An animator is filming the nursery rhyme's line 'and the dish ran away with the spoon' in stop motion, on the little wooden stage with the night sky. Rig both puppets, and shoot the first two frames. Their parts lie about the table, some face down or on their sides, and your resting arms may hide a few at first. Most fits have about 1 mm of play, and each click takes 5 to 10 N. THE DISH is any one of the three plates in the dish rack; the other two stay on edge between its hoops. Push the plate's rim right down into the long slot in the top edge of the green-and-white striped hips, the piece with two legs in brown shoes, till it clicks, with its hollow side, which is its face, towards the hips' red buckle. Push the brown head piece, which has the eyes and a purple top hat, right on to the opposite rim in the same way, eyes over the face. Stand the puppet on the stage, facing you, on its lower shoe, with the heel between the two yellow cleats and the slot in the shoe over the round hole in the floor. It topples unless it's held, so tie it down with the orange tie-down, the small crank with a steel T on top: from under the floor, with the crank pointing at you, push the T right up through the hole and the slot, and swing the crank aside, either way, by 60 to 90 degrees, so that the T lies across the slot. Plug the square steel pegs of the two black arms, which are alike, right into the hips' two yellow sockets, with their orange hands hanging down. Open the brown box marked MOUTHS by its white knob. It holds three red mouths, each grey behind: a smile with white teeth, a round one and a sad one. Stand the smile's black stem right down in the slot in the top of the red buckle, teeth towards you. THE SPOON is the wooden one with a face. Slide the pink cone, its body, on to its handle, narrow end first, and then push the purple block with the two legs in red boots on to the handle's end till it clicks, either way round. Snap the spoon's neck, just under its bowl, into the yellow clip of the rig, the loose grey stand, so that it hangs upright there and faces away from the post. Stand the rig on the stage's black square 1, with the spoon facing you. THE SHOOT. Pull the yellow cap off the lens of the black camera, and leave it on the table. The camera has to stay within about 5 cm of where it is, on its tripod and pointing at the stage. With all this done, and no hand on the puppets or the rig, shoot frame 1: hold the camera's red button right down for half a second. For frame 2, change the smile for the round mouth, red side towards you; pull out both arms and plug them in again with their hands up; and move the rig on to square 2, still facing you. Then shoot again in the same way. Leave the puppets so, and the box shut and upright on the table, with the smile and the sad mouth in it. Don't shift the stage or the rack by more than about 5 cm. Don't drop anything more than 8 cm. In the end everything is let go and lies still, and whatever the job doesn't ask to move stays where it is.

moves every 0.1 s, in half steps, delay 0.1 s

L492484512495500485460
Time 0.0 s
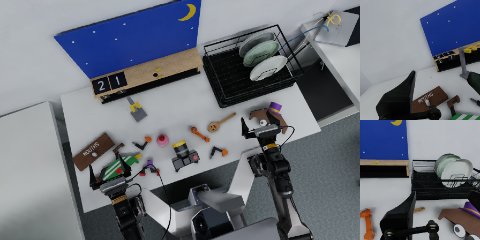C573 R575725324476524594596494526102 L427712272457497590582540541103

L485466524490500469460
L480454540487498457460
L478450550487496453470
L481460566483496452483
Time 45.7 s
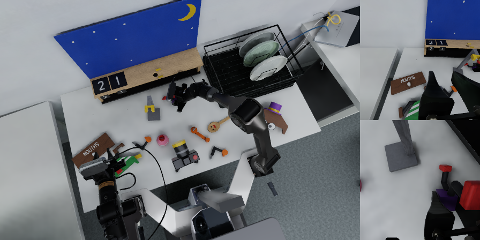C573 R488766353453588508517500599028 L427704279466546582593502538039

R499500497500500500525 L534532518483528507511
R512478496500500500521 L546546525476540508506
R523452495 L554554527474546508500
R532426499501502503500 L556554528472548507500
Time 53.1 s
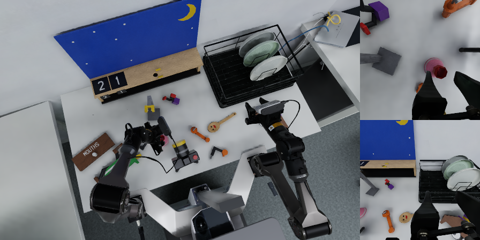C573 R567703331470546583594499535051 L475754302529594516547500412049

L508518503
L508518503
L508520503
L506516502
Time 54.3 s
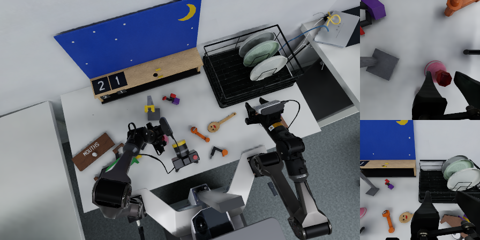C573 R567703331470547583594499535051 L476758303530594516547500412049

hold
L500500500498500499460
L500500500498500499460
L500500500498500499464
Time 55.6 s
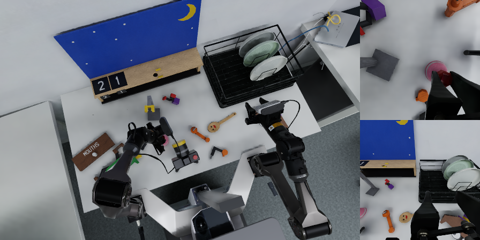C573 R567703331470547583594499535051 L476758303530594516547500412027

L496416501506492502490
L489398500513484505490
L484394498518472508490
L484396497520464509490
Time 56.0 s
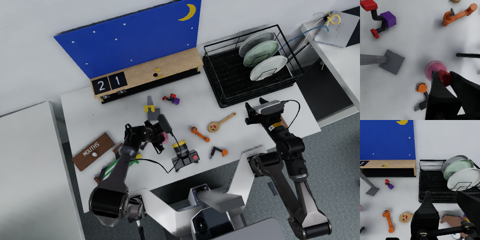C573 R567703331470547583594499535051 L475744304528593522553504416027

L487406495521456507490
L487414495520454505490
L491428501518452502490
L494438504516450502490
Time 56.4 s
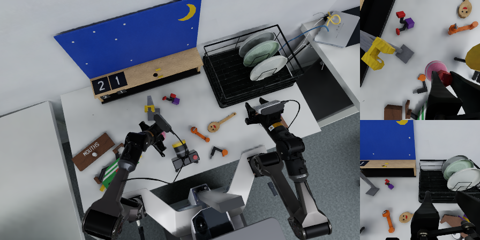C573 R567703331470547583594499535051 L474731303517592535572513431027

L502452511513450498490
L507460517512448496490
L515474524510448495490
L521486531508448494490
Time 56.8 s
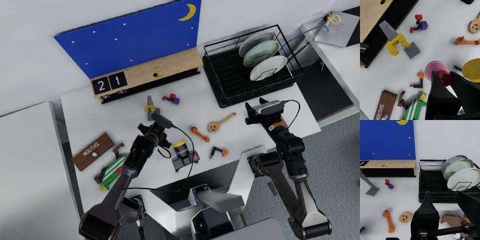C573 R567703331470547583594499535051 L475726304509590542586515451027

L529504538504450495490
L535516540502450494490
L538528543501450492490
L540538544501450492490
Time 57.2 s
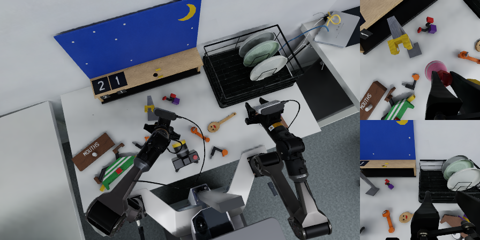C573 R567703331470547583594499535051 L481728309499590543597512477027

L537546545500450489490
L535552544498452489490
L523532531500468494490
L518530527500472494490
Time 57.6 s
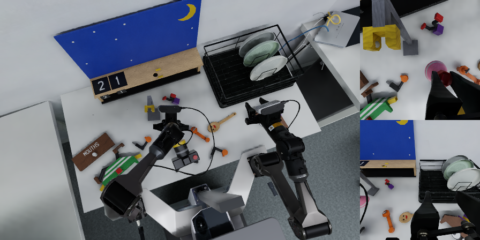C573 R567703331470547583594499535051 L487738316492592538600507504027

L516528527500474494490
L516530527500472494490
L510520520502480494490
L507516517502484494490
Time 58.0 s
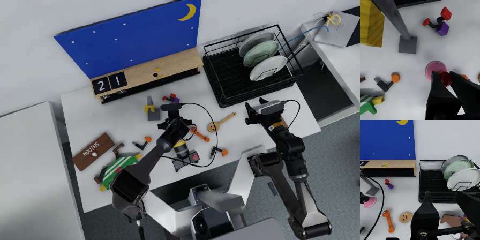C573 R567703331470547583594499535051 L489744319489593535598505519027

L507512517502486494490
L508512520502486494490
L507510517502488494490
L505508515502488494490
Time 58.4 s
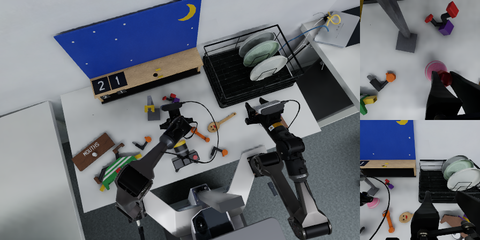C573 R567703331470547583594499535051 L490748321488594532597504526027

L505506515502490494490
L505506515502488494490
L505506515504490495490
L504500512504492495490
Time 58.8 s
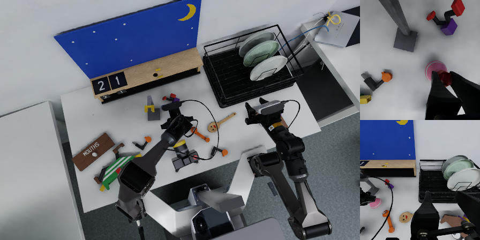C573 R567703331470547583594499535051 L491750322487594530595503531027

L503496510504496495490
L503492510506498496490
L503490510505498498490
L503490510505500498490
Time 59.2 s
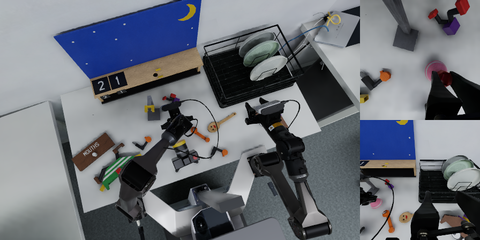C573 R567703331470547583594499535051 L491751322487595530594502533027

L503490510505500498490
L504492508
L502492507
L501494504
